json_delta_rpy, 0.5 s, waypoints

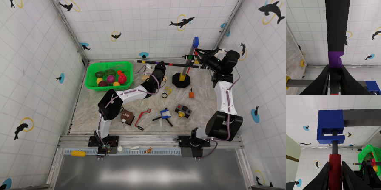R 414 -280 401, 77 64 0, -1 1 -100, 16. L 446 -97 276, 96 -27 -2, 1 -3 100, 14. Camera -177 1 945, 50 4 -87, 1 -100 -4

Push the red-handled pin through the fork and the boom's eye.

{"right": {"position": {"x": -17.4, "y": 1.1, "z": 0.0}, "rotation": {"roll": -0.1, "pitch": -0.3, "yaw": 0.4}, "grip": 0.00}, "left": {"grip": 0.00}}
